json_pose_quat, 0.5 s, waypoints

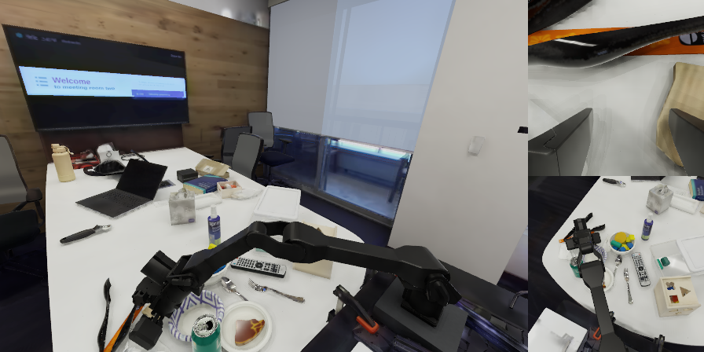R 488 435 22, 43 43 -80, 68 -73 -3, 47. Camera -33 505 612, 70 -63 -34, -66 -75 4
{"arm": {"position": [0.488, 0.435, 0.022], "rotation": [0.130, -0.883, -0.343, -0.292], "gripper": 0.047}}

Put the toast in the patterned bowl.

{"arm": {"position": [0.525, 0.399, 0.047], "rotation": [0.085, -0.909, -0.224, -0.340], "gripper": 0.086}}
